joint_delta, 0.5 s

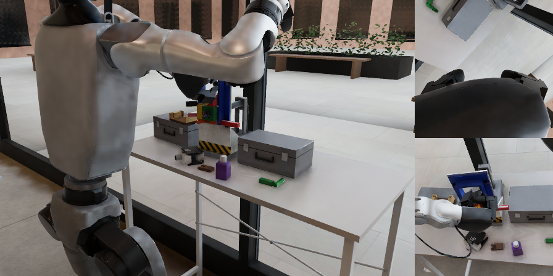R joints -36 -82 -4 -6 -22 -16 16, 344 -220 396, 60 9 -80, 54 69 48, 53, tips -27 55 130, -29 117 127, -56 47 56. L joints -104 37 -105 -9 91 -10 1, 346 -29 232, 99 -4 -15, -15 -58 -80, 14, tips 10 67 123, 7 85 128, 44 34 51. Camera -389 -638 381, 72 62 -30, 65 -76 0

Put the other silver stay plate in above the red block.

R500500500500500500500505t500501500i500500500 L441413478572448376522486i500500500
